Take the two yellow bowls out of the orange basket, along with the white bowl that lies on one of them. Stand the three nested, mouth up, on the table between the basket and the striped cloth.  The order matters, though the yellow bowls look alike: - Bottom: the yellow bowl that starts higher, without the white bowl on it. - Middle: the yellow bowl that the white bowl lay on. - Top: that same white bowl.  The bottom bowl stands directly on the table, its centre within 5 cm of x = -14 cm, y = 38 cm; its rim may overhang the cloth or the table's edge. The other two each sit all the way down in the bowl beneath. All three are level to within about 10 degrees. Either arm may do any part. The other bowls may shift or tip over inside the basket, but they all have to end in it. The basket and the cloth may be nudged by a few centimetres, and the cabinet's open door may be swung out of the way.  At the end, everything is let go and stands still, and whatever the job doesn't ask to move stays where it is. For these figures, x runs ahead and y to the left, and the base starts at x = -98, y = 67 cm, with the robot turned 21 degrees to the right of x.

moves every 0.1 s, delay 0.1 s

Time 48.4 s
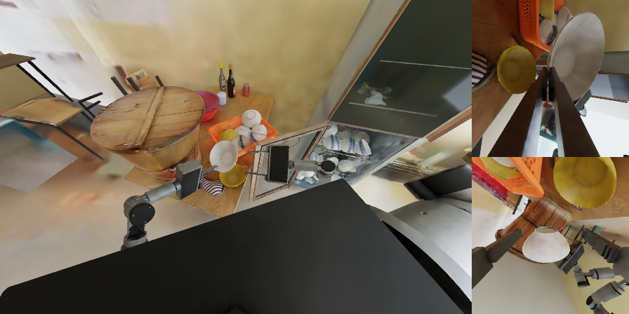C553 R515632341409530527492551414091e573634257 L479632335564539566531408525003e433636222 E484554

R503500499
hold
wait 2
L496502493498502503499
L493505485496504506499
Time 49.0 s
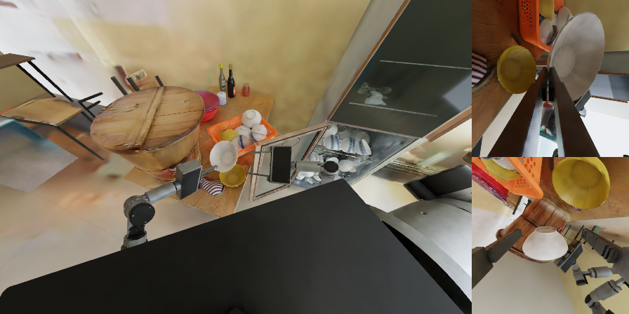C553 R516632341409530527492551414091e574634257 L479633335564540566532409525003e432636223 E484554

L489509476493506509499
L486512469490508511499
L483515463488509514499
L481515460488510515499
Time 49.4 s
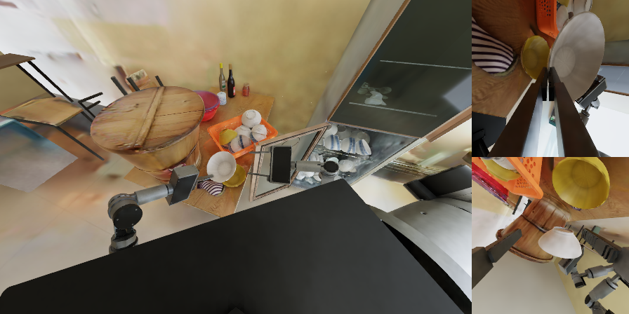C553 R516632341409530527492551414091e574634257 L474637323563557553547418532003e426636227 E484554

L480515459488510515499
L480515459488510515499
L482527465489509514499
L485538470491508512499
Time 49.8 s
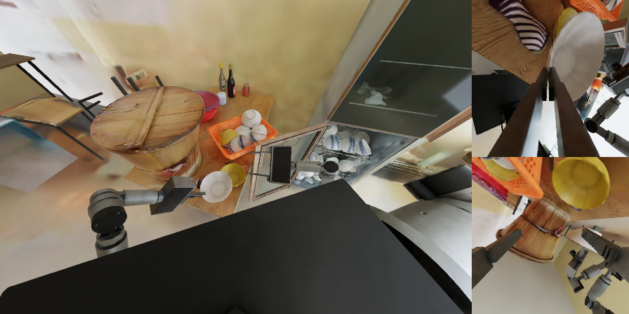C553 R516632341409530527492551414091e574634257 L466645305554578531568437537003e419635233 E484554

L492542483495504506499
L497543495
L499534497
L500523498
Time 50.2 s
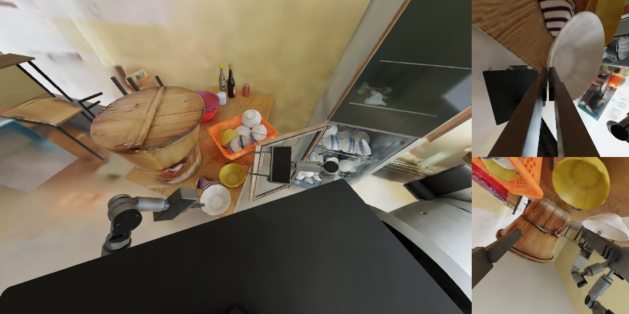C553 R516632341409530527492551414091e574634257 L464662299550584523575445537002e414637226 E484554

L500514500
L500510499
L500505500
hold
